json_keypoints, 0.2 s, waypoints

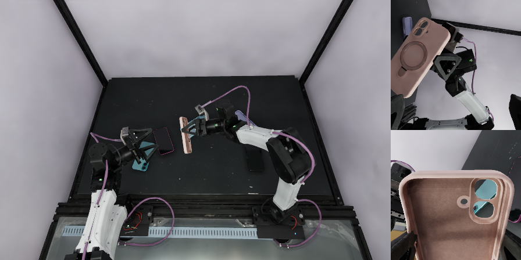R 305 60 173, -3 97 -25, 45 -21 -87, 76. L 222 184 246, 58 -81 -2, 12 6 99, 93. Camera -156 -1 940, 52 3 -86, 1 -100 -3
{"right": {"points": [308.5, -56.1, 203.1, 283.1, 70.1, 214.8, 326.5, 50.1, 131.8]}, "left": {"points": [152.5, 281.6, 248.6, 229.2, 187.3, 301.5, 215.7, 181.0, 189.9]}}

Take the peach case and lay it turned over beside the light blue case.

{"right": {"points": [297.8, -64.7, 200.6, 273.5, 60.2, 185.8, 331.0, 31.8, 123.2]}, "left": {"points": [151.7, 282.5, 237.9, 228.9, 187.5, 289.2, 212.3, 181.2, 177.2]}}
